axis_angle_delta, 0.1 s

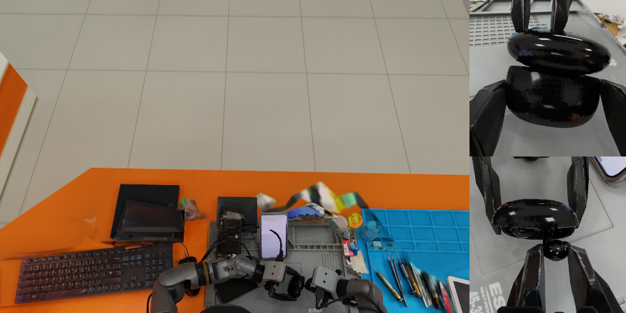R 178 -206 51, 19 62 -76, 95 -32 -3, 16. L 175 -167 29, -24 -92 -31, -97 23 9, 61. Camera 30 -11 1066, 47 2 -88, 3 -100 -1

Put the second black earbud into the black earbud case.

right position: 0.0 0.5 -0.3; rotation: -0.46 0.62 0.64 0.5; gripper: 0.0
left position: 0.0 0.0 0.0; rotation: -0.46 0.01 0.89 0.1; gripper: 5.0
